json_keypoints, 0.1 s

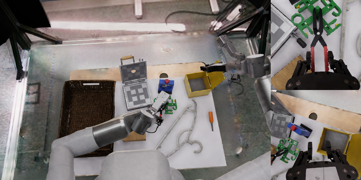R 546 -350 249, 46 47 -75, 39 -87 -30, 28. L 368 -109 123, 37 -31 -88, -62 -78 1, 35. Camera 14 -5 1238, 41 -1 -91, -7 -100 -2
{"right": {"points": [489.9, -406.0, 339.5, 536.1, -328.9, 256.6, 554.9, -370.5, 242.2]}, "left": {"points": [323.4, -71.5, 227.9, 351.0, -130.0, 123.2, 385.1, -87.2, 122.5]}}

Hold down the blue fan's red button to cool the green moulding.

{"right": {"points": [486.6, -369.9, 330.6, 529.3, -293.9, 244.6, 552.2, -334.7, 233.4]}, "left": {"points": [324.7, -70.0, 227.2, 357.2, -121.9, 122.2, 381.9, -91.0, 122.0]}}
